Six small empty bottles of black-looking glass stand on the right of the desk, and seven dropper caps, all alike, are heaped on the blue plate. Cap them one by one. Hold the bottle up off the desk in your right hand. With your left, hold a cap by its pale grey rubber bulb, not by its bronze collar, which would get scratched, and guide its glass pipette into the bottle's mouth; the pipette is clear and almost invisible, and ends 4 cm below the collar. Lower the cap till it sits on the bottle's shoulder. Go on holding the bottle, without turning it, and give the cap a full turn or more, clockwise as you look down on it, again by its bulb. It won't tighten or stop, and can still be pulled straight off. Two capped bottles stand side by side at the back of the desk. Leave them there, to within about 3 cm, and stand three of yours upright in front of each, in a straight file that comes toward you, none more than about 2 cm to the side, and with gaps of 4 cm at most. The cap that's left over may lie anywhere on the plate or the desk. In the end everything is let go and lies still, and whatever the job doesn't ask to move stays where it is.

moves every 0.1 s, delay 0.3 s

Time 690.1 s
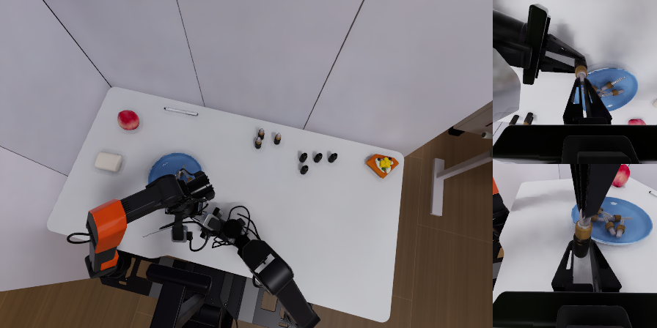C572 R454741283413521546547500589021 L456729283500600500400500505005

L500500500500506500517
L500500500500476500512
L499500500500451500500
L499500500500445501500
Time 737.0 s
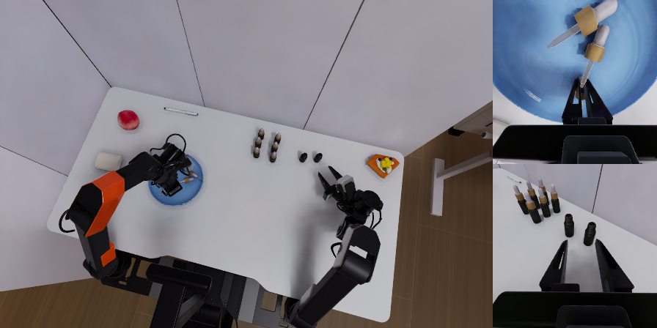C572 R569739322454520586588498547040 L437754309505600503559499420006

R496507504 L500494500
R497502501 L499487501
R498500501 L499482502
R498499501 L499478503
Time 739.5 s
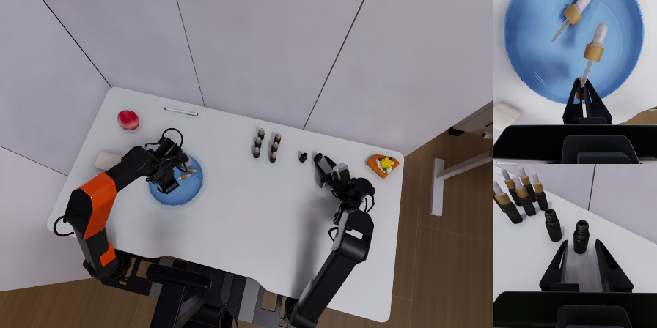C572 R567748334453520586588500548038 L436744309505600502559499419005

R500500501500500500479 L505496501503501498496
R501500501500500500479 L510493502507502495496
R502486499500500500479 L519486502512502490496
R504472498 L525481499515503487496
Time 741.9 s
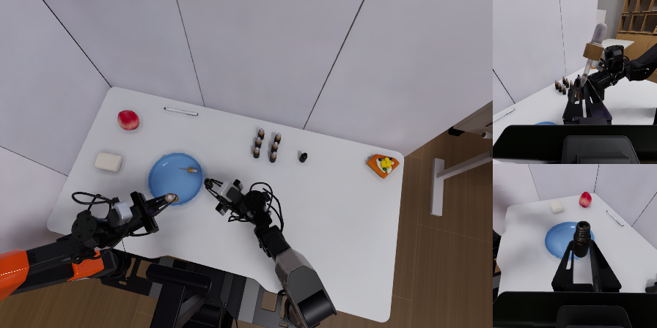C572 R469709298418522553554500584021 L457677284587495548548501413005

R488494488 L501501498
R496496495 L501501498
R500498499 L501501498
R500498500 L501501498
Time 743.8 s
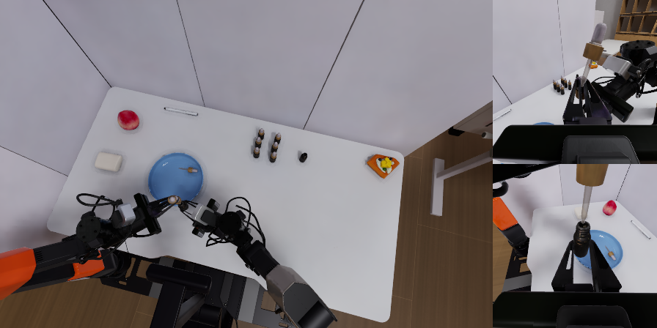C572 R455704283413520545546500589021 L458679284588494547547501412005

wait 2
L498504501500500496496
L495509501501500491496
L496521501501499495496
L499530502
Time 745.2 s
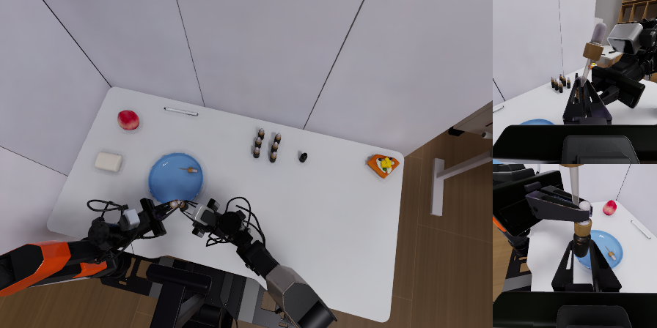C572 R455704283413520545546500589021 L457692283587487547547499412005

R500504500 L497506499489501501521
R500509500 L494509498478501501500
R500516500 L491506497468499500500
R500522500 L491506496460498501500
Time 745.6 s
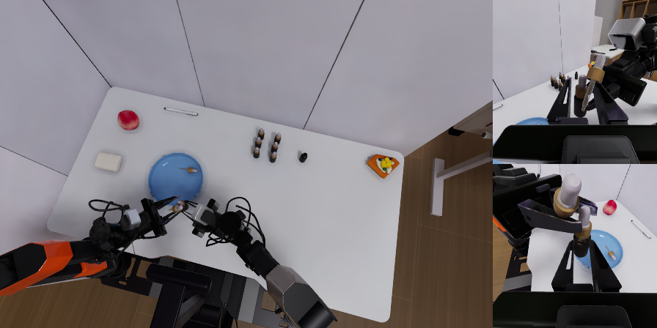C572 R455704283413521545546500589021 L457693283587488547547498412030

R500524500 L493505496459495501500
R500524500 L494503497459492501500
R501524500 L497505498460489502500
R501525500 L499506499460487503500
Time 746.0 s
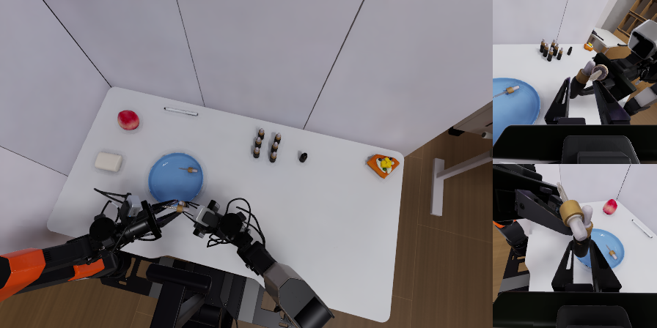C572 R455708283413519545546499589021 L454701282587518547549453427034

R501524501 L501507500461484504500
R500525501 L502509501462482506500
R501525501 L504510502464479507500
R501525501 L505511503465476508500
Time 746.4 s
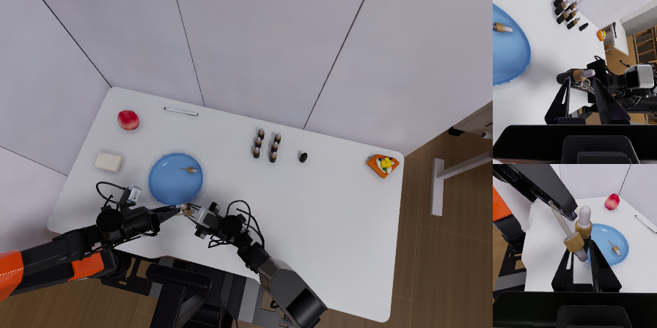C572 R454715282413519545546499589021 L452705281578547541559423476034

R501525501 L505513503468474509500
R502525501 L506514504469472510500
R502526501 L506516504472470511500
R502526501 L507517504474469512500
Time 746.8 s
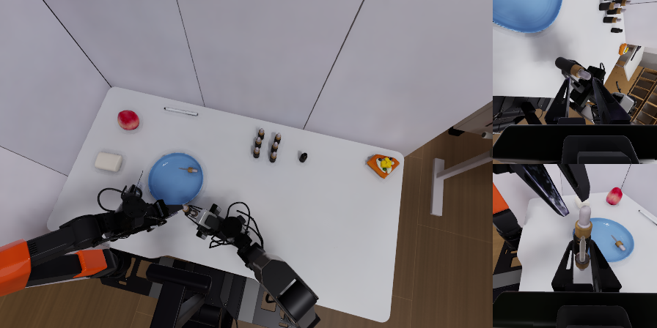C572 R454723283413519545546499589021 L453710281560574531563433538034

R501525501 L507520504476467514500
R501525500 L506521505478466515500
R502525500 L505524504481465517500
R502526500 L505525503483464518500
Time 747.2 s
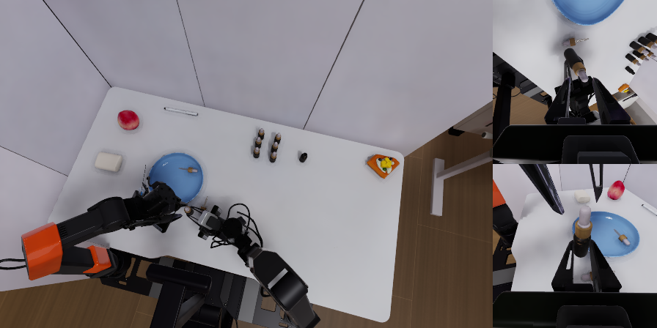C572 R454730283413519545546499589021 L454717282536592519541467585034

R502522501 L504522502489474515500
R502518500 L503518502493483510500
R502510500 L501508501497492505500
R501505500
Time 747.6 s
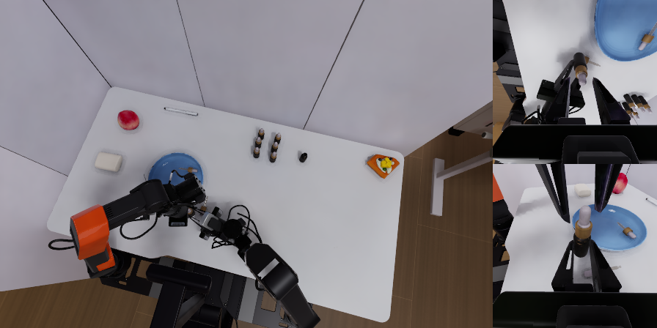C572 R454737283413519545546500589021 L456726282507600504496496600034

R501503501
R501502501
R502501501
R502501500
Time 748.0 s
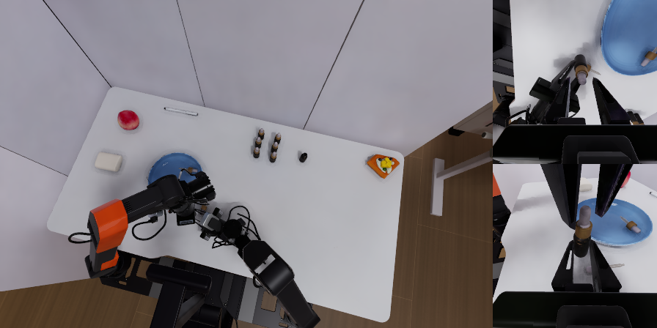C572 R454740283413520545546500589021 L456730283500600500486500599034

R501501501
hold
hold
hold
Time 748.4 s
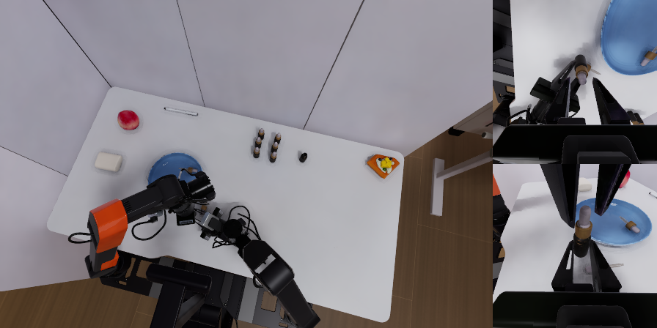C572 R455740283413520545546500589021 L456729283500600500486500599034

hold
L499500501500500500487
L499500502500500500487
L499500502500500500472
L500500501500500500478
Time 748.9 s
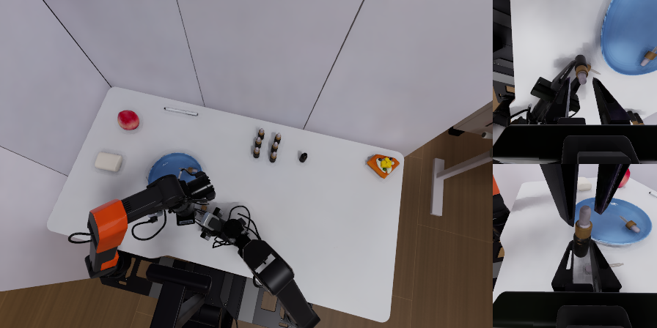C572 R455740283413520545546500589021 L456729283500600500486500599034

L500501500500500500492
hold
L500501500500525500500
L500501500500550500500
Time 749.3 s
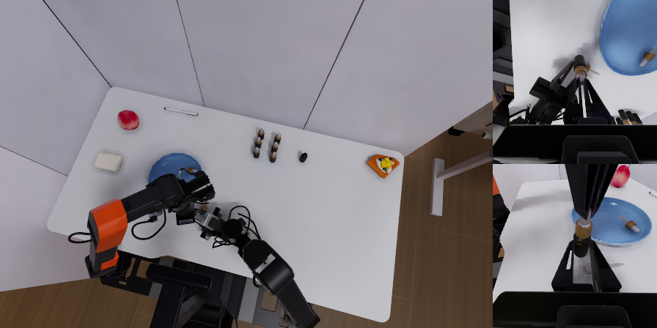C572 R455740283413520545546500589021 L456729283500600500485500599005

L500500500500555500496
L500500500500555500496
L499500500500556500496
L499501500500556500496
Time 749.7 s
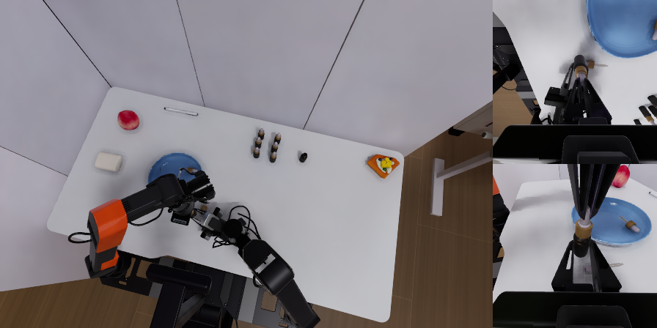C572 R455740283413520545546500589021 L456729283501600500533500594005

L499500500500555500496
L500500500500555500496
L500500501500555500496
L499501500500556500496
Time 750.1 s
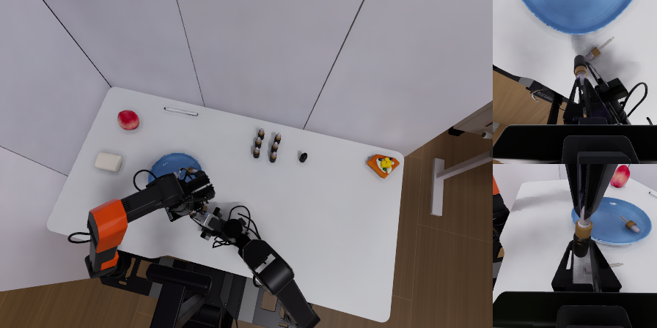C572 R455740283413520545546500589021 L456729283500600499593500536005

L499501500500556500496
L499501501500555500496
L500500501500555500496
L500500501500556500496
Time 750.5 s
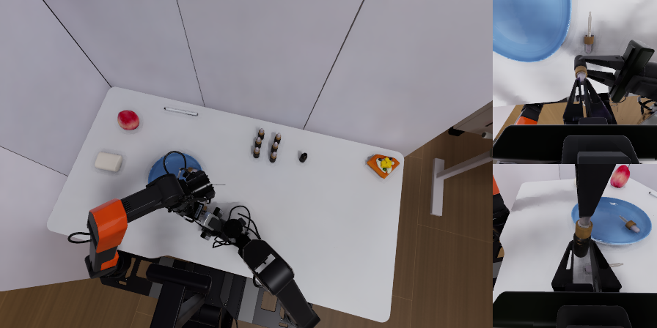C572 R455740283413520545546500589021 L456729283500600498593499462005

L500501501500556500496
L500501501500555500496
L499500500500555500496
L499500500500555500496
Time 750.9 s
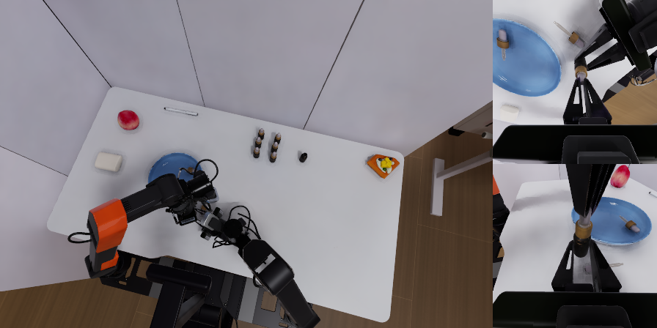C572 R455740283413520545546500589021 L456729283499600498521499402005

L500501501500556500496
L500500501500556500496
L500500500500555500496
L500501500500555500496
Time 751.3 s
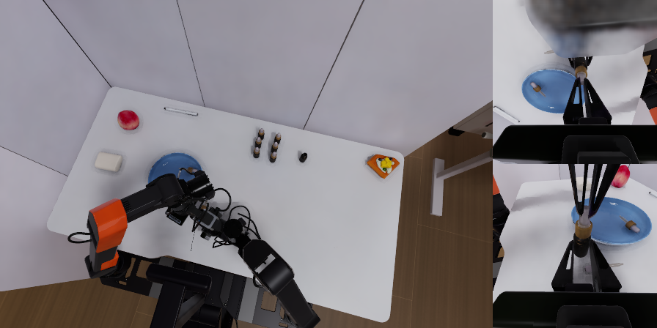C572 R455740283413520545546500589021 L456729283499600499440499420005

L500501500500556500496
L500501500500556500496
L501500500500555500496
L501500500500555500496
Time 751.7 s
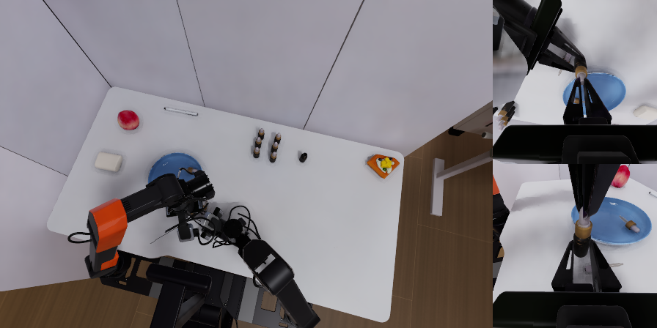C572 R455740283413520545546500589021 L456729283499600500400499494005

L500500500501531500518
L500500500500506500518
L500500500500476500512
L500500500500452500500
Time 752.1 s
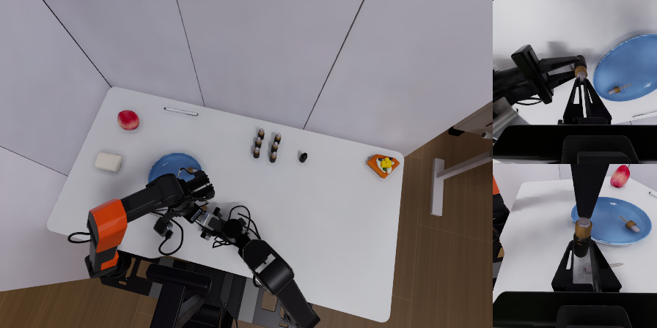C572 R455740283413520545546500589021 L456729283500600500423500564005

L499501500500445500500
L499501500500445500500
L500500500500445500500
L500500500500445500500
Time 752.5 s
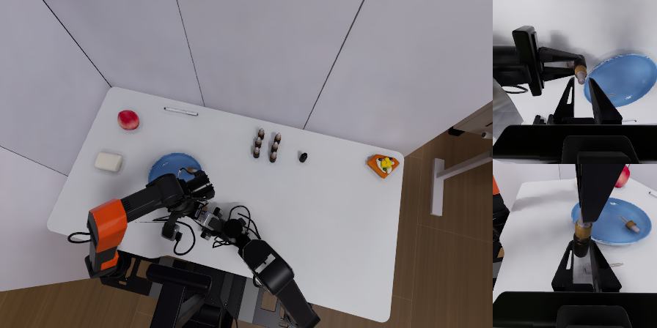C572 R455740283413520545546500589021 L456729283500600500404500527021

L500501500500470500479
L500501499500494500479
L500501499500500500492
hold
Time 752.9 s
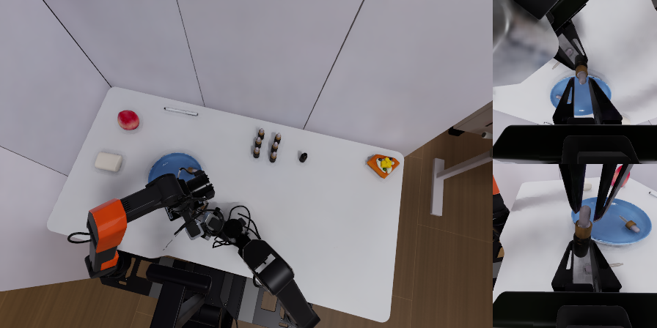C572 R455740283413520545546500589021 L456729283499600500412499452015

hold
hold
L500501500500524500496
L500501500500549500496
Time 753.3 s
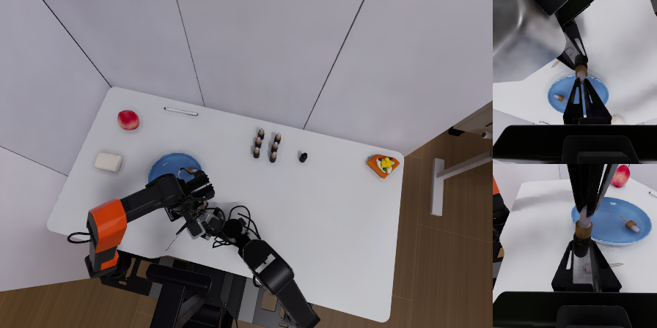C572 R455741283413521545546500589021 L456729283499600500414499450005

L500500500500555500496
L500500500500555500496
L500500500500555500496
L500500500500554500496
